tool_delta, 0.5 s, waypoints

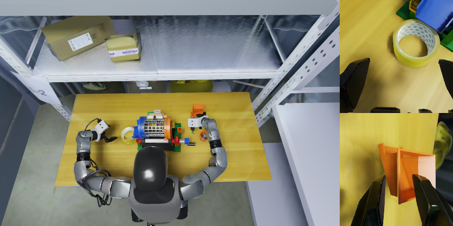R 187 1002 491, -22 77 59, -5 -62 79, 28. L -301 992 394, 61 66 44, 59 -1 -81, 80. Camera 1116, 2 89 46, 100 -2 0

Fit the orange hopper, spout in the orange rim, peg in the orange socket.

R500501524501499500499 L499499500500500500501
